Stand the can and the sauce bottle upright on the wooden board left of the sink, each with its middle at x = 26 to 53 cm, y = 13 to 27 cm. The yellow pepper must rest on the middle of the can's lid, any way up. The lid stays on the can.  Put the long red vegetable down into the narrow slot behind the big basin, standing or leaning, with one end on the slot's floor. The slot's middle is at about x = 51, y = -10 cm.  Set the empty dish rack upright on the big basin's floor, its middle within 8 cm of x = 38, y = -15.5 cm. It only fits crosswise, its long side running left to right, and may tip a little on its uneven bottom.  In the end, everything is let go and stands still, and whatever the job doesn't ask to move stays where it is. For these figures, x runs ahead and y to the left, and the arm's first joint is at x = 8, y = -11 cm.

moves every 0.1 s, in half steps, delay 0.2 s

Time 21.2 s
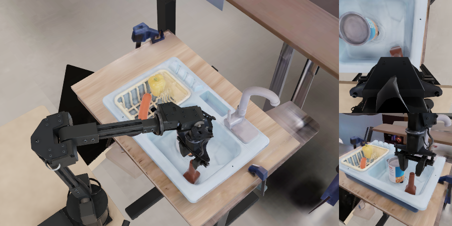C555 R514711363502600500437501578030

R500528500
R499516498497500503470
R497510499497500503470
R498508501499500503485
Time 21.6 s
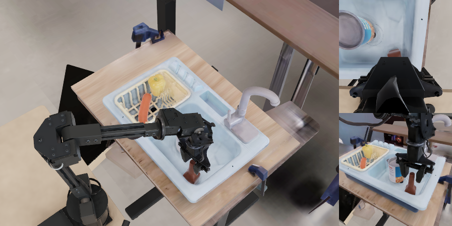C555 R515717363503600500437502578023

R498508501499500503488
R498506501501500502488
R499506503501500502488
R499506503
R498506501
R498504501
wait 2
R500490500
R500478500
R500446500
R501418502
R499400509
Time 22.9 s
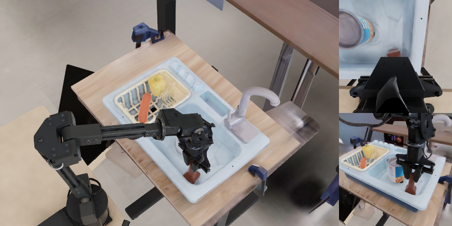C555 R515716362502600499437502578013

R490396514
R464414542
R441432568502500495490
R420456592502494495490
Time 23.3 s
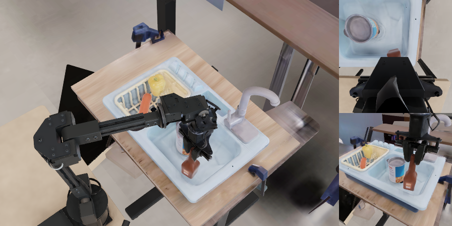C555 R514701363499600498439501579013

R410474604504492494490
R400484608503490497490
R398486606501490497490
R398488606502490499490
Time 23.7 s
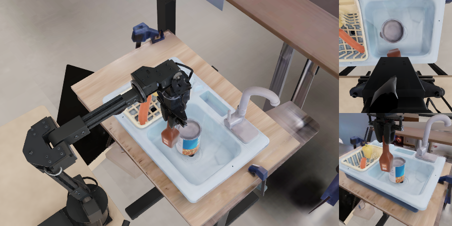C555 R500694382501600499441501581013

R400488606502490499490
R401488605499490498490
R400492606499490498490
R400500606500490500490
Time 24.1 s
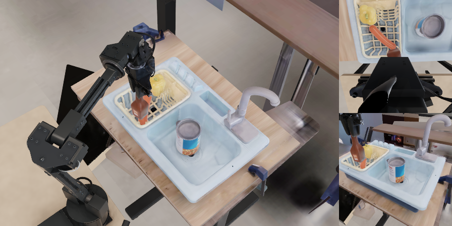C555 R481694402501600500441501581013

R401504603498492501490
R403534602498494501490
R404562602498494501490
R417584584497494499490
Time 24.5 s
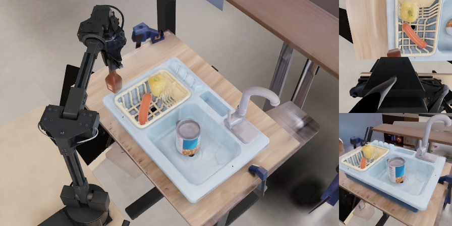C555 R462695423501600499440501580013

R431592569
R459584540
R479576518
R493556505
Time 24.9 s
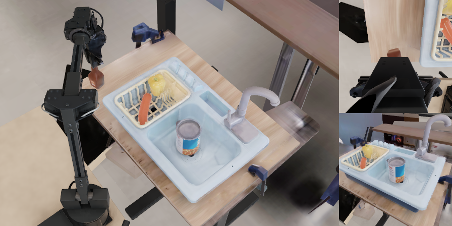C555 R448712439500600498438502579013

R498544501
R498522501
R500506500
hold
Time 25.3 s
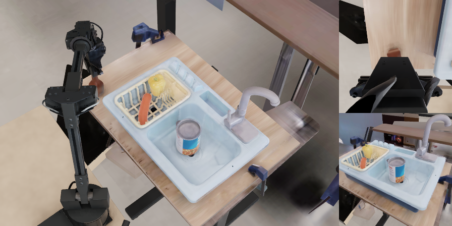C555 R446724441501600498438502579013

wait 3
R500490500502500499517
R502480499500500500517
R501456497500500500512
R502430499
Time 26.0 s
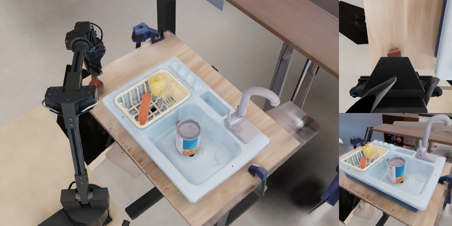C555 R446724441501600499438501579022

R516424492
R529430481
R559446456
R582462439
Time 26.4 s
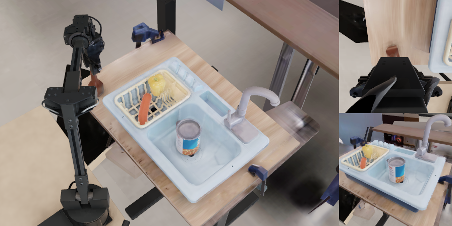C555 R446717439501600496438504578028

R605474425504506501500
R610478421504506501500
R609476417504506501500
R609476417506506500500
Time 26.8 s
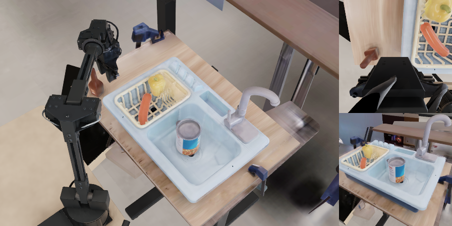C555 R461713427501600496436504576028

R609480417506506500500
R608482415506508500500
R608482415504508501500
R608484415504508499500
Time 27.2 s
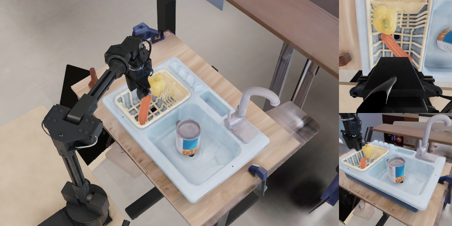C555 R483712412501600497435503576028

R603490415504508499500
R602498415504508501500
R590504426504508501500
R579506436504508499500
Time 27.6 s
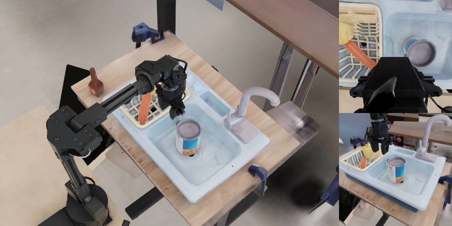C555 R503712396501600498434502575028

R554504460502506499500
R532498476503506501500
R514492493
R506490498
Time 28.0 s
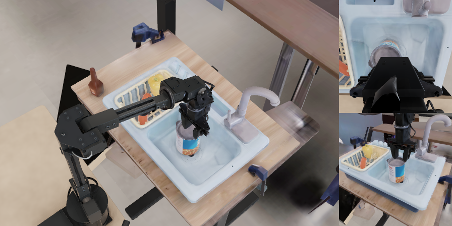C555 R516714385500600498436502577028

R503490501
R503488501
R503488501
R503488501
R502492499
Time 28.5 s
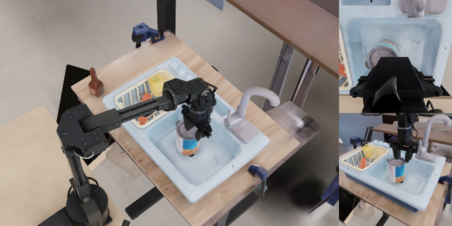C555 R517715384500600499437501578028

R501494502
hold
hold
hold
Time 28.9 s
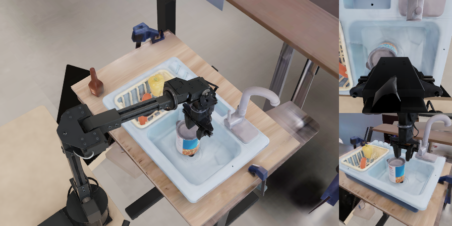C555 R518714385501600500437501578028

hold
R499512498
R499524498
R499532496
R496540495
R496532495
R497524497
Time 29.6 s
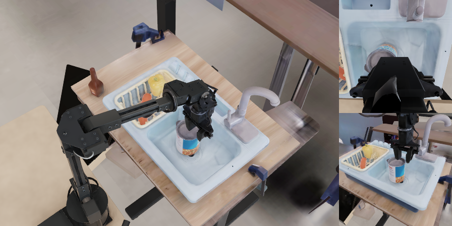C555 R518716385503600501437501578028

R499514496496500501495
R497510497497500503495
R497510497499502503492
R497508497498500501492
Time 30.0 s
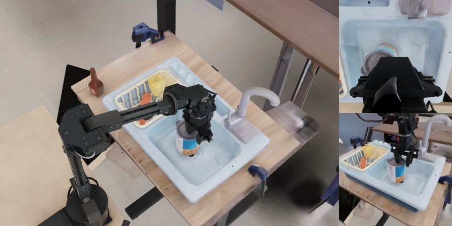C555 R518719385502600501437501578026

R499506498498500501492
R499506498498500501492
R497504499498500501493
R497504499498500501495
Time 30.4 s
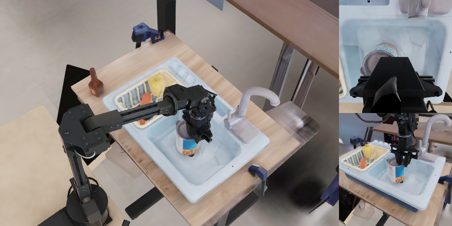C555 R518720385502600500437501578014

R500502500500500500495
R500502500500500500495
R500492500500500500495
R500480500500500500506
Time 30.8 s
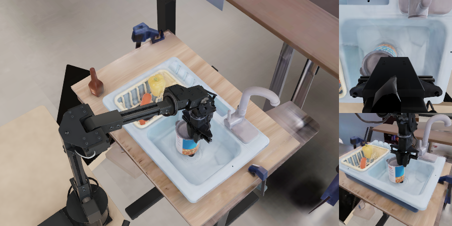C555 R518720385502600500437501578009

R497448503
R491418505
R472402529
R448392546
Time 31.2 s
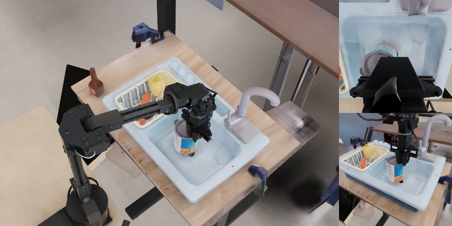C555 R517717384499600499437500578009

R423408570502496495500
R408428588502494495500
R401456597503492497500
R402478601503492497500
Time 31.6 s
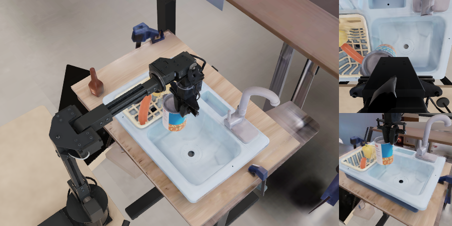C555 R507700393499600499441500580009

R403488604501490497500
R407490609499492498500
R410506617498492501500
R413516620497492499500
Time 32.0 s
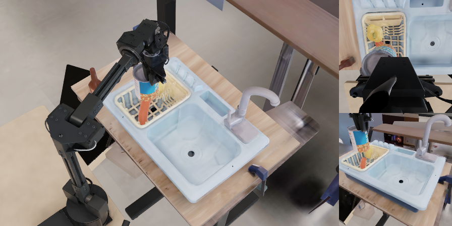C555 R488694413500600501440500580009

R421546613497494499500
R431576605497494499500
R452594574
R469600549
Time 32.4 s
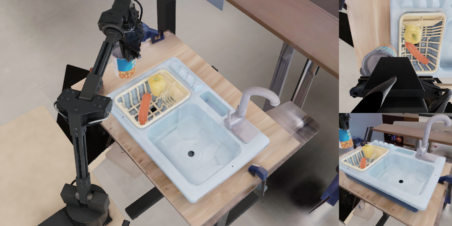C555 R473700434500600499439501579009

R486588520
R495582504
R496562501
R498546501
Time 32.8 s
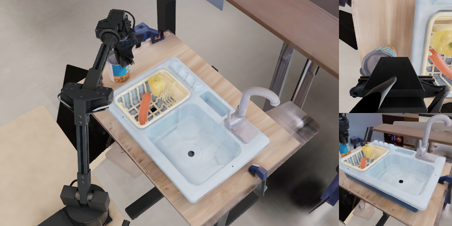C555 R468719444500600499438501578009

R498526501
R498514501
R499504503
hold
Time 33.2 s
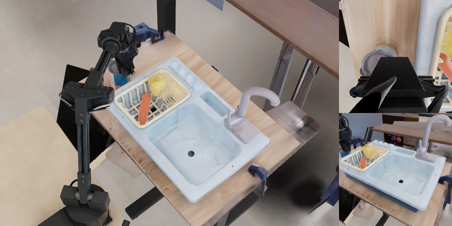C555 R468727444500600498438501578009

hold
hold
R500492500500500500521
R502482499502500499521
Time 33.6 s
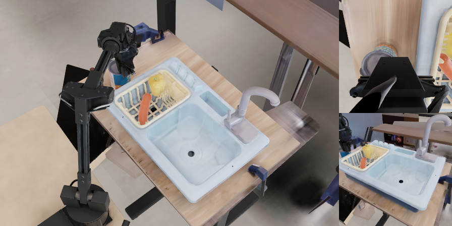C555 R468727444500600499438501578009

R505456496500498500512
R509426497502494499500
R534412484504482499500
R554404468506470498500
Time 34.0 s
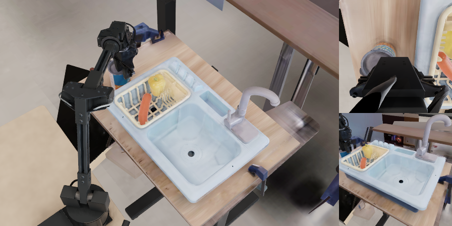C555 R468725443500600497437503578029

R577424454506460498500
R596450443506456498500
R591478445503462497500
R579496449501468497500
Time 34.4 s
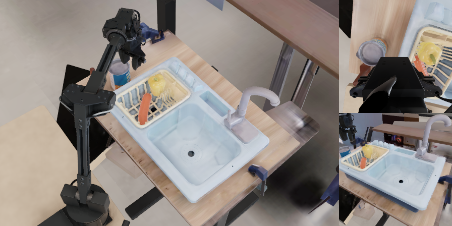C555 R476711439501600499417501555029

R552500462502480499500
R532494478504492499500
R516490490
R505490496
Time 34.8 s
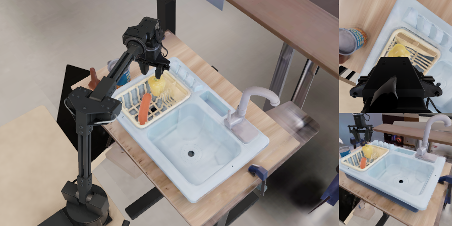C555 R488712430501600498407501536029

R503490497
R503492497
R503492497
R503490497
R502492499
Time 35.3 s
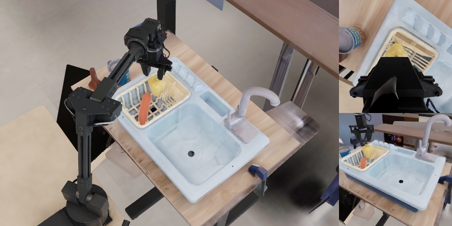C555 R489711430501600499406501535029

R502496499
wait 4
R501510502
R501524504
R501536504
